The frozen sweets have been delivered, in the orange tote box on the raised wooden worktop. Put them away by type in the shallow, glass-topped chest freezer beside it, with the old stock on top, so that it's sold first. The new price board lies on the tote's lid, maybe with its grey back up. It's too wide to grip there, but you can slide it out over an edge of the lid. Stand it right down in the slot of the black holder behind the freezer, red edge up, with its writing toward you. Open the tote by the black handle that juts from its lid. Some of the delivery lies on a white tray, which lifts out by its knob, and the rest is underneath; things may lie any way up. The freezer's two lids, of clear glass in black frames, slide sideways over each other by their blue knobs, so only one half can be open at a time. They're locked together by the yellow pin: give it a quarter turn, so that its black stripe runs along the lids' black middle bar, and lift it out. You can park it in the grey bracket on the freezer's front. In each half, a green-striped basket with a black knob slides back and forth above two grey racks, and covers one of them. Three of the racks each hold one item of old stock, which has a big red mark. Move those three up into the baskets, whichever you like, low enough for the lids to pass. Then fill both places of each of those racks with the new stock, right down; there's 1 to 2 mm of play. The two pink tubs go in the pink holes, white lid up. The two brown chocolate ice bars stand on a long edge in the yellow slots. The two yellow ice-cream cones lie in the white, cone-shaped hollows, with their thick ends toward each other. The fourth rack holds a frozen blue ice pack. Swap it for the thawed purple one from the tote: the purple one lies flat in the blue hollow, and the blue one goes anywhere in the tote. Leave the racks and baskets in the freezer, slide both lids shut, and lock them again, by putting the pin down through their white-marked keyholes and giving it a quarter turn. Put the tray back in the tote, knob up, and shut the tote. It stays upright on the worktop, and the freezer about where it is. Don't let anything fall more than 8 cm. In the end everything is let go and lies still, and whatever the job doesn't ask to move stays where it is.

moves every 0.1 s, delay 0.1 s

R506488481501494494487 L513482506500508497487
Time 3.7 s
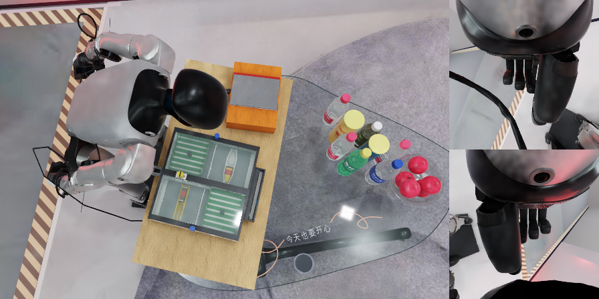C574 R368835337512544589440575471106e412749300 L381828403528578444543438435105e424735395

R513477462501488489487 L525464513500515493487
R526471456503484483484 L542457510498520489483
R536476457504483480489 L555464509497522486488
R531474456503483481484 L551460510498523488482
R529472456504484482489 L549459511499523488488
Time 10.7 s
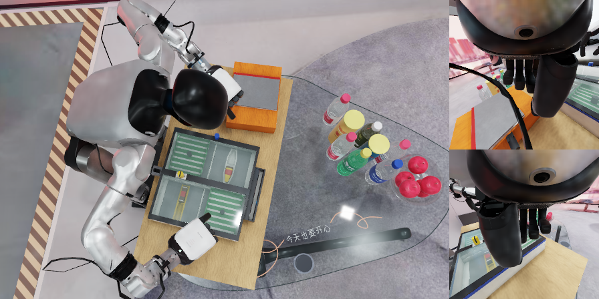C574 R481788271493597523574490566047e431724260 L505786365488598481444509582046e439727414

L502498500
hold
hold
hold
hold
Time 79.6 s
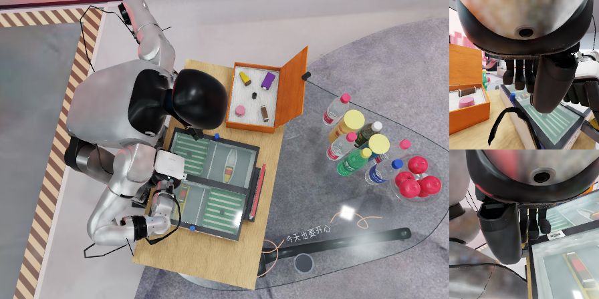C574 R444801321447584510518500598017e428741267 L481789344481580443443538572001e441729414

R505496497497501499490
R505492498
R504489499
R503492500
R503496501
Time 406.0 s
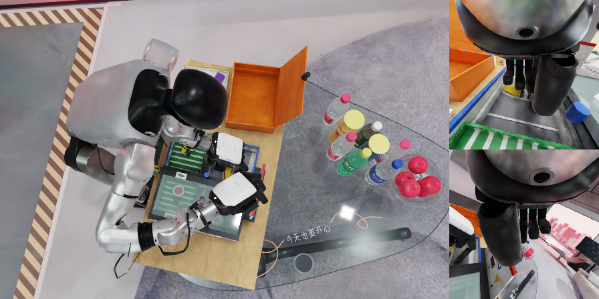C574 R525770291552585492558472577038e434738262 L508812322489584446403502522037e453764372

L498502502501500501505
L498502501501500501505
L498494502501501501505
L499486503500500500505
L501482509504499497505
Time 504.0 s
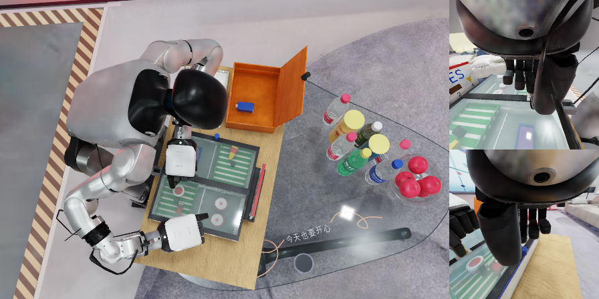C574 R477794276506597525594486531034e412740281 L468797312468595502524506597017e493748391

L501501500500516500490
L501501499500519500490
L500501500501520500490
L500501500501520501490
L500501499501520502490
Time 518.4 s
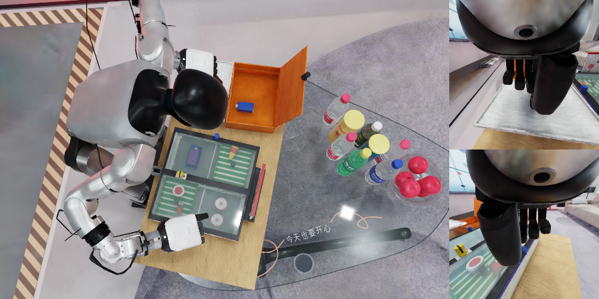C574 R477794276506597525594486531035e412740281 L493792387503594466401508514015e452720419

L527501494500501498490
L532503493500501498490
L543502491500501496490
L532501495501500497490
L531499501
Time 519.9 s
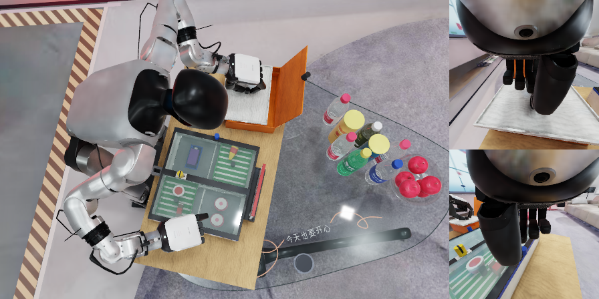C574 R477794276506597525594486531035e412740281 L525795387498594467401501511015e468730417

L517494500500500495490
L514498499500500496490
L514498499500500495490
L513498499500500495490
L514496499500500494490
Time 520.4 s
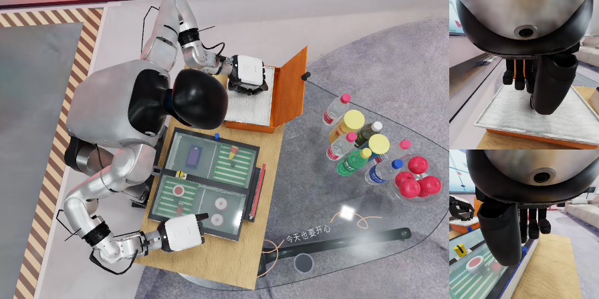C574 R477794276506597525594486531035e412740281 L525799387497594466401500510015e469731417

L515492499500500494490
L515490499500500494490
L515488498499501494490
L516488499499501494490
L516488499500500494490
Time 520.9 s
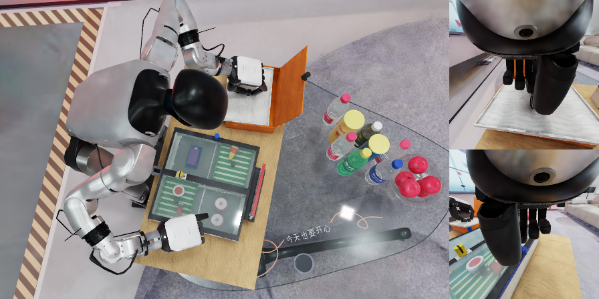C574 R477794276506597525594486531035e412740281 L525800387497594466401500510015e468732416

L516488499500500494490
L511491500500500495490
L506494499500500497490
L506494499
L504497499
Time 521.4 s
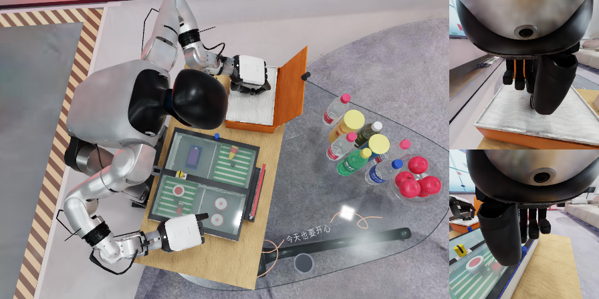C574 R477794276506597525594486531035e412740281 L529797387502594466401505510015e468732416

hold
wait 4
L502499498498500497490
L505497496495501493490
L505500497496501493490
L507500497498501495490
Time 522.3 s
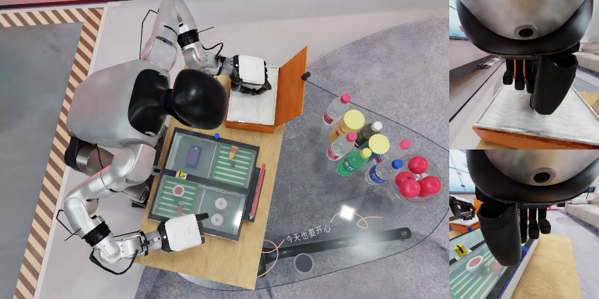C574 R477794276506597525594486531035e412740281 L529797387506593464401510510015e467733416

L505503498
L501507499
L498505502
L497502504
L496500504
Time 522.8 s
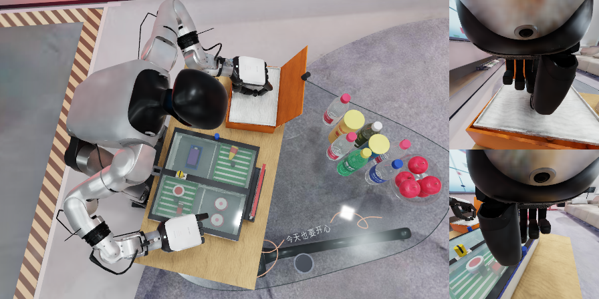C574 R477794276506597525594486531035e412740281 L529799387507593463401511510015e466734416

L498498505
L497499507
L496499507
L496502505
L497504504502499503490
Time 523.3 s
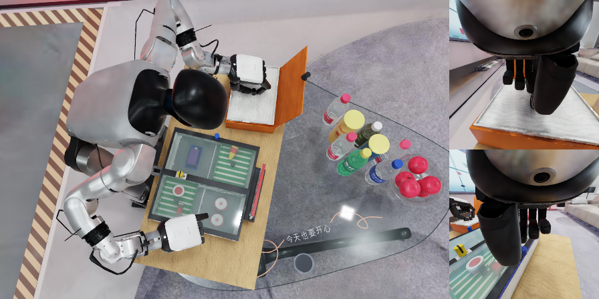C574 R477794276506597525594486531035e412740281 L529798388508592462402514512015e465733417

L497506503502498504490
L496507503503499505490
L497507502503499504490
L496507502503499504490
L497507502503499504490
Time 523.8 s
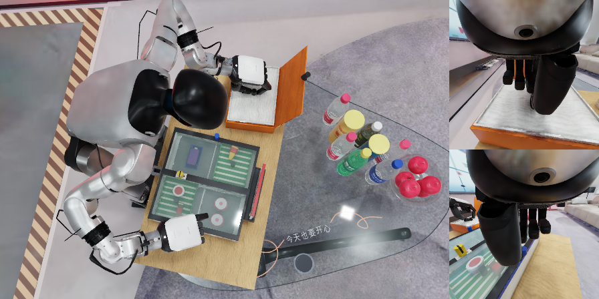C574 R477794276506597525594486531035e412740281 L529800388505594465401510511015e467734416

L497506502503499504490
L498508500502499503490
L499510499
L499508499
L499507500
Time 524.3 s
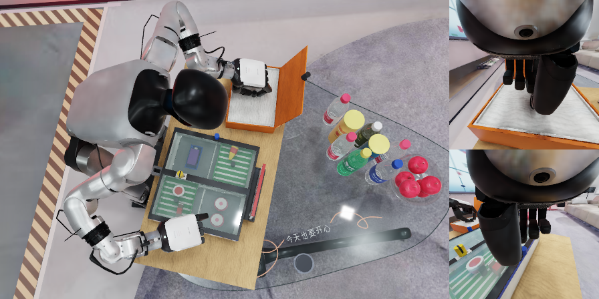C574 R477794276506597525594486531035e412740281 L530802387503595467401507511015e469736415

L499508500
L499507500
L499508499
L499508499
L499507499
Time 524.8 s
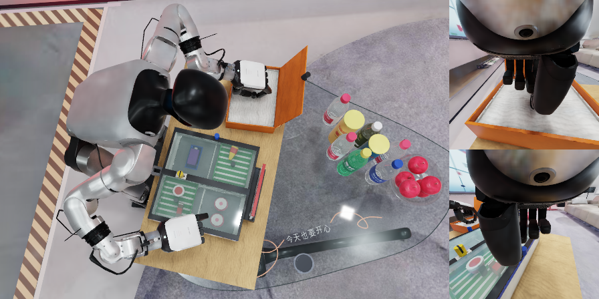C574 R477794276506597525594486531035e412740281 L530805387502595468401506510015e469738414

L499504499
L498503499
L498502499
L498502499
L498502499
L498502499
L498502499
L498502500
L498501500
L498501500
L498501500
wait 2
L499501499
L499501499500500501530
L499501500500500501530
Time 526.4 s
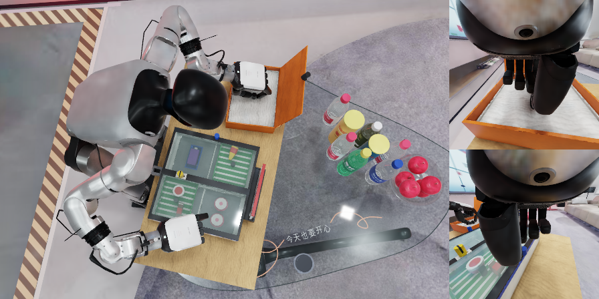C574 R477794276506597525594486531035e412740281 L530806387503595468401506510017e469739414

L499501500500500501518
L500500500500501500507
L500500501501500500505
hold
hold
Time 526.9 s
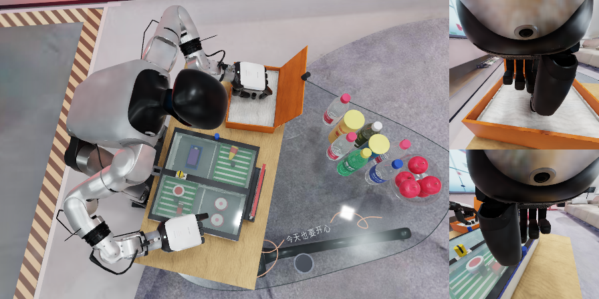C574 R477794276506597525594486531035e412740281 L530806387502595468401506511032e469738414

L500487500
L500474500
L502464499
L508457498499500496500
L508457498499500496500
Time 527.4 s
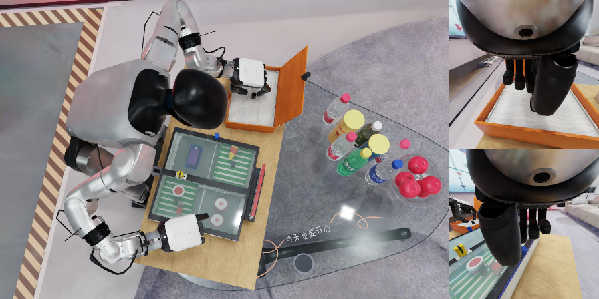C574 R477794276506597525594486531035e412740281 L527798387499595469401503511032e469732416

L508457497499500497500
L515456497497504492500
L521456498495509486500
L530457496493514480500
L541453492492517474500
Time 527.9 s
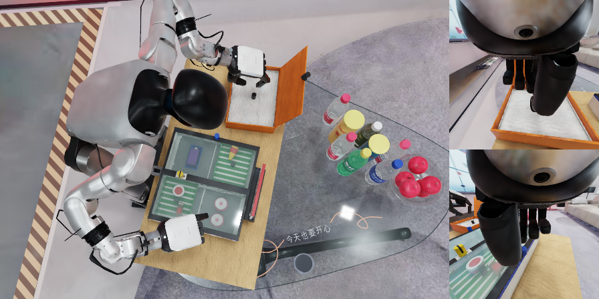C574 R477794276506597525594486531035e412740281 L527786390500594466402507517032e464721419

L539458494493518474500
L534462496493517477500
L530465498493517478500
L527466500493516479500
L524469503494516480500
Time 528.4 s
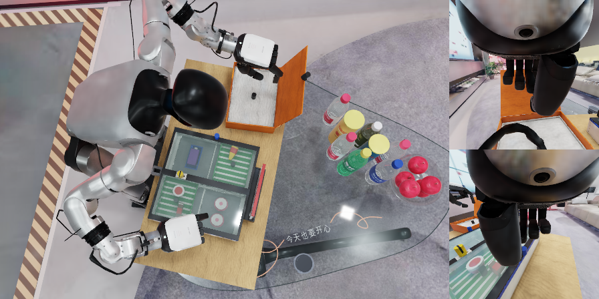C574 R477794276506597525594486531035e412740281 L539772387518587454416538539032e459718420

L524469503495515480500
L523470502497515481496
L521475503499515482500
L521476504502514482500
L520478505504513483500
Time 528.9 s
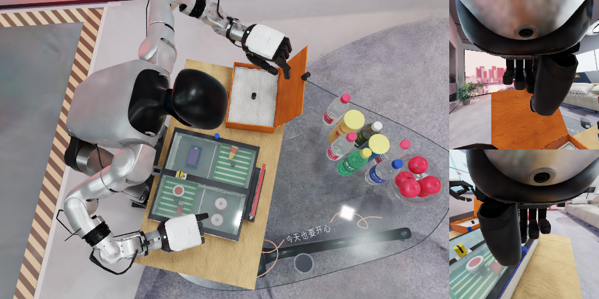C574 R477794276506597525594486531035e412740281 L548762386527580446443558558032e467721419

L516485505508511485500
L516486505511510485500
L516486504513509485500
L516485502514509485500
L515487502515508485500
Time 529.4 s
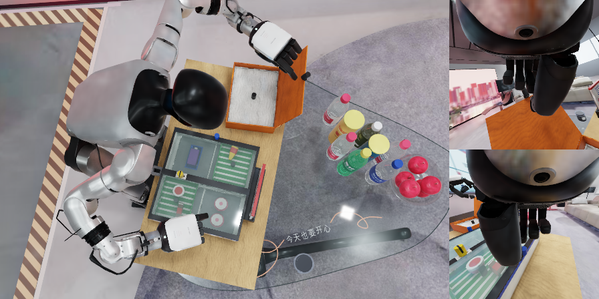C574 R477794276506597525594486531035e412740281 L552758383533583455469555577032e476723417

L515486501516507485500
L515487501517506485500
L515485499517506485500
L516483498516506484500
L515483497516505484500
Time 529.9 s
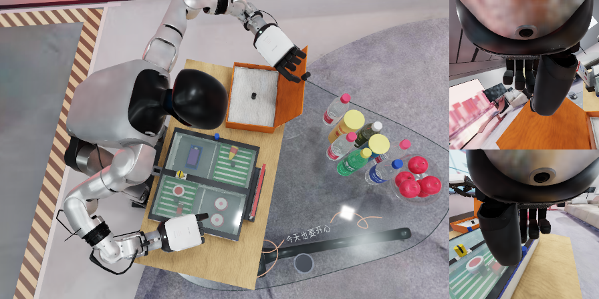C574 R477794276506597525594486531035e412740281 L556759383542587475487534593032e480721415

L515483496516506484500
L516483495517506484500
L516483496516505485500
L514484497515505485500
L513483497510503488500
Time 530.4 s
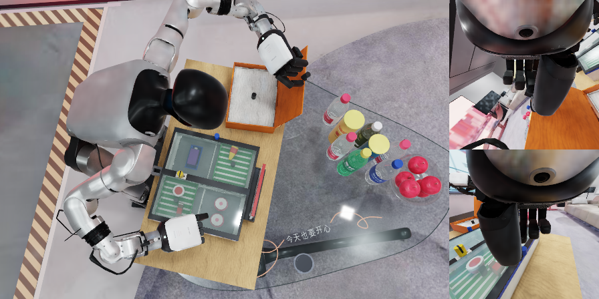C574 R477794276506597525594486531035e412740281 L559759380555583493501507600032e481720415

L514483497509503488500
L514483497510503488500
L514483497509503488500
L510485498505502492500
L508484499500501494500
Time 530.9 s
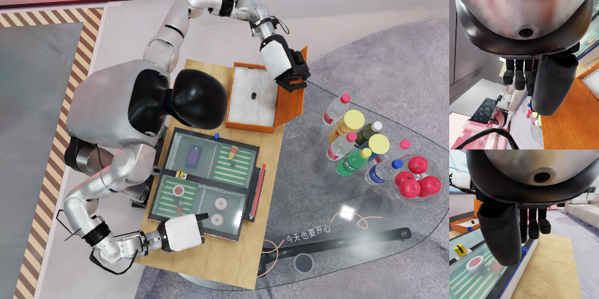C574 R477794276506597525594486531035e412740281 L561759379564577503508490599032e482719414

L507484499498500496500
L507483499497499496500
L506484498496499496500
L507483499496499496500
L507484499496499496500
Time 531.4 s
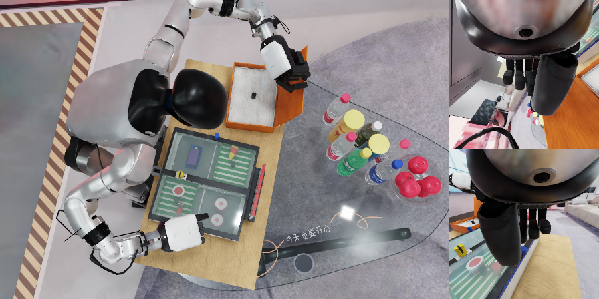C574 R477794276506597525594486531035e412740281 L562758379565576503508490599032e483719414

L504489499498500498500
L502494500
L501497500
hold
hold
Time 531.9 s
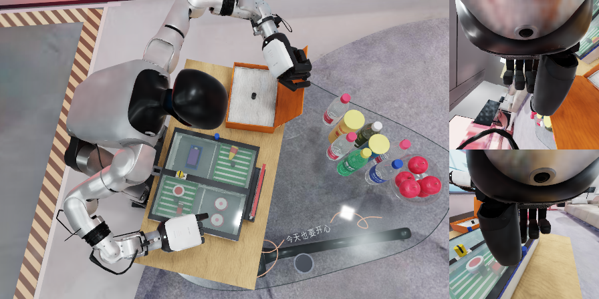C574 R477794276506597525594486531035e412740281 L563756379566575502507491599032e483719414

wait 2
L504506500
L508511500500500499500
L509520501
L506528503502500502500
L503520503502500502500
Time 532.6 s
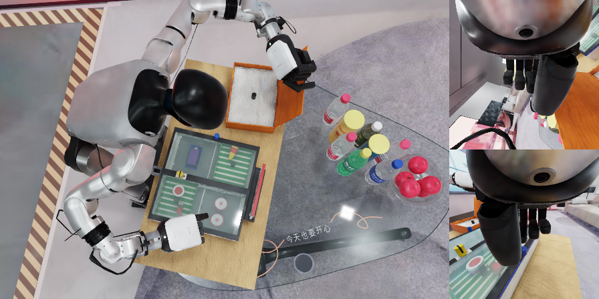C574 R477794276506597525594486531035e412740281 L567757378568573500507493600032e485723412

L499514503502500502500
L497508500502500502467
L497506498501501501467
L498506498501501501494
L498505499
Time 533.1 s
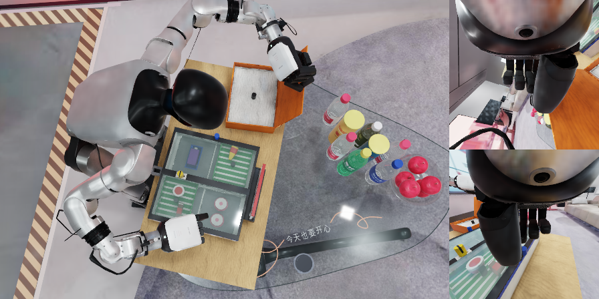C574 R477794276506597525594486531035e412740281 L567760379568574502506492599001e486725412

L498504499
L498504499
L491501500498500501500
L485496502496499499500
L481489503493498497500
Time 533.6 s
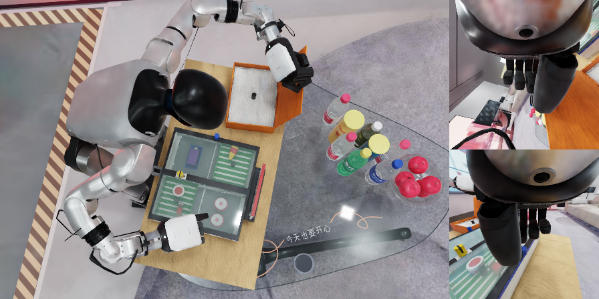C574 R477794276506597525594486531035e412740281 L564761379567574500507493599001e484724413

L481484502492498496500
L476486503491498496500
L473481502490499495500
L471485503490498496500
L473483502490498495500
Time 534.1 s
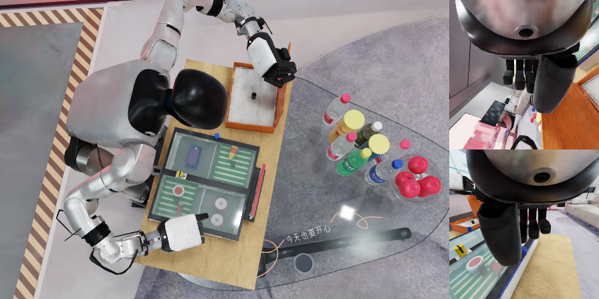C574 R477794276506597525594486531035e412740281 L549759382568573493506503600001e474717417

L472488503491498496500
L471489503492499495500
L469494503494500496500
L466501503494500498500
L465508504495500501500
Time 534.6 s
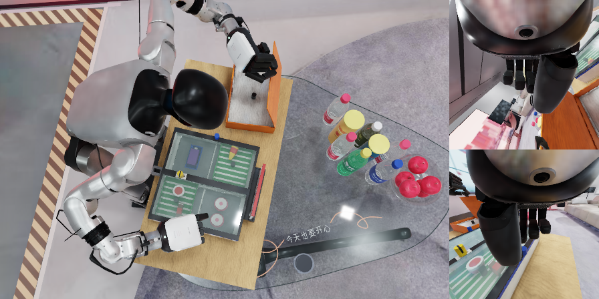C574 R477794276506597525594486531035e412740281 L536757384570570487503515599001e463716419

L465512504496500503500
L463519504497500505500
L463521504498500506500e476508498
L464525504498500508500e477508498
L464528503499501509500
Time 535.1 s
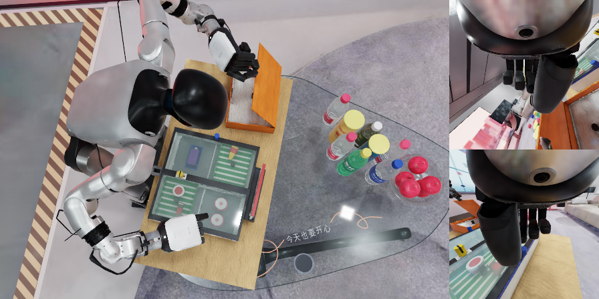C574 R477794276506597525594486531035e412740281 L522762386568572484501521598001e454718419

L465531503500502511500
L466533503500501512500
L468534503500500513500
L468537503501500514500
L470539503501501515500
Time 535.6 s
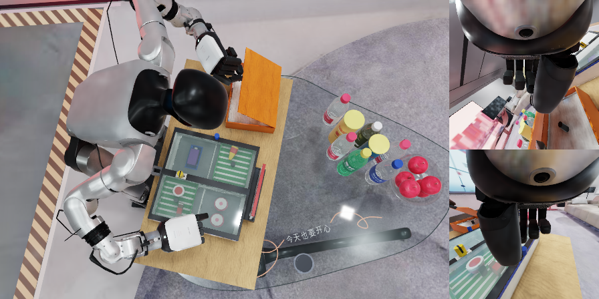C574 R477794276506597525594486531035e412740281 L512773387558580483500521598001e451721419

L471540503502501516500
L474540502502501517500
L475540502503501518500
L479537502503501517500
L481533502503501515500
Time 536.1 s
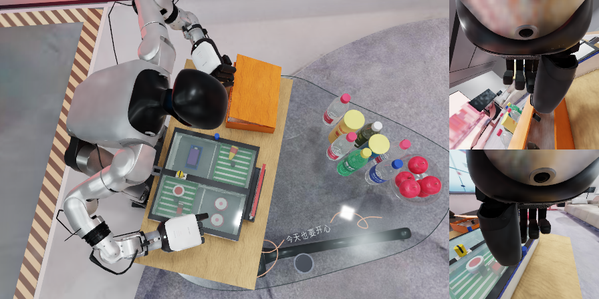C574 R477794276506597525594486531035e412740281 L507787388542589485498518598001e452725418

L483525501502501512500
L485521501502501511500
L486520501502501511500
L487517500502501509500
L487516500502501508500
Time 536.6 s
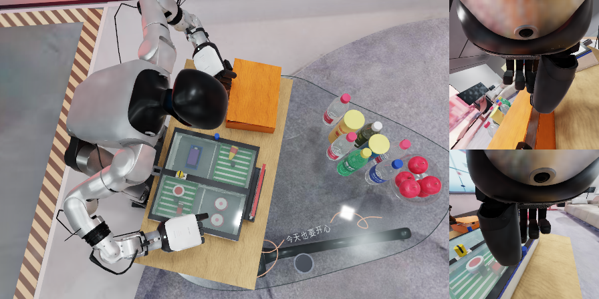C574 R477794276506597525594486531035e412740281 L506794388532594486497515599001e455727418

L487515500502501508500
L487515500501501508500
L487514500501501508500
L487515500501501508500
L487515500502501508500
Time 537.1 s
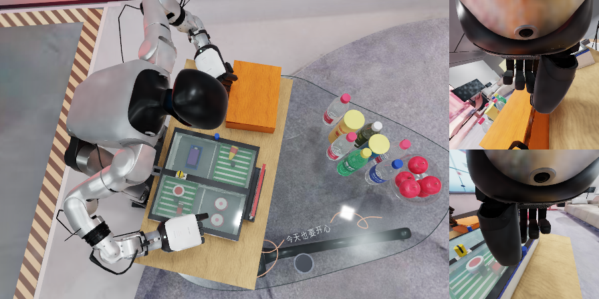C574 R477794276506597525594486531035e412740281 L506797388527596488497514599001e456728418

L487513500501501507500
L487509500501501506500
L487507500500501505500
L487506500500501504500
L488506500500501504500
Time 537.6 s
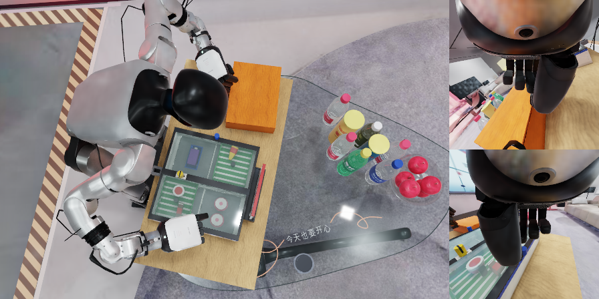C574 R477794276506597525594486531035e412740281 L506799388524596489497513599001e457729418

L488506500500501504500
L490504499
L493503500
L497501500
hold
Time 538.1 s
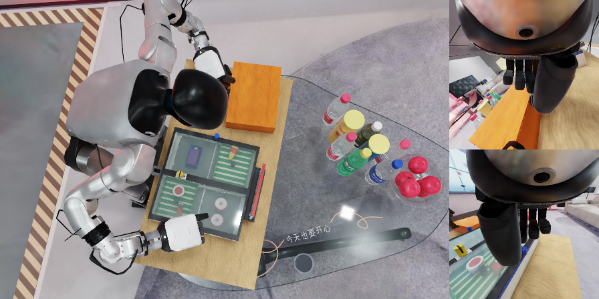C574 R477794276506597525594486531035e412740281 L503800388521597488497512599001e457728418

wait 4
R498492493 L497490501
R497485487 L496480502
R497478482 L496470502500499498514
R498476481 L501465502499499495513
R498476480 L498469502499499495526
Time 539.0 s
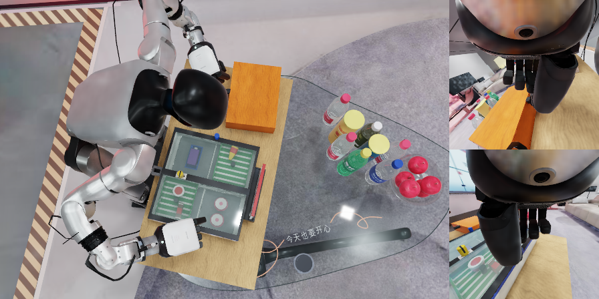C574 R475789271504597525594488532035e412735277 L496794390516598490497511599005e456720419

R499476480 L497473501498500494524
R500483486 L498480500499500494534
R501490493 L499486500499500495525
R502495497 L501489500499500496514
R501497497 L500491501500499497506
